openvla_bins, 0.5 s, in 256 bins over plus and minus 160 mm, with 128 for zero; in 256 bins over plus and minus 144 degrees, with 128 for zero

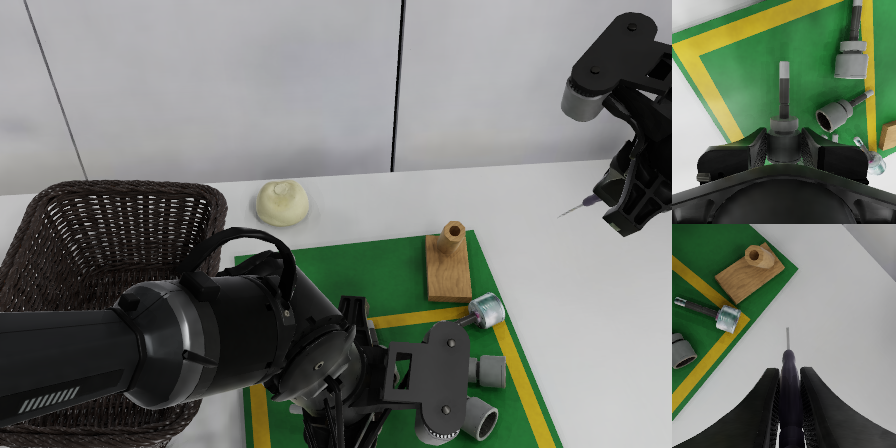R 223 -32 543, -18 27 95, 65 -69 32, 10. L 21 158 571, 22 47 85, 15 -88 45, 30. Camera 583, 0 -71 -71

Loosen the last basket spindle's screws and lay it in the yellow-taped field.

140 126 138 130 132 130 0 132 127 131 129 129 127 0
